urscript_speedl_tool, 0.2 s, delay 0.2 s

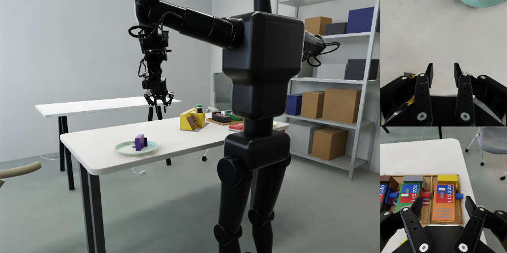R 406 215 1719, -37 69 62, 86 1 51, 78. L -138 211 1223, 4 91 40, -100 0 9, 37. Camera 369, 0 23 97, 100 0 0

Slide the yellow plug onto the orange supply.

speedl(in_tool([0.000, 0.000, 0.000, 0.00, 0.00, 0.00]), a=5) # right
rq_move(27) # right
speedl(in_tool([0.000, 0.000, 0.000, 0.00, 0.00, 0.00]), a=5) # left
rq_move(146) # left
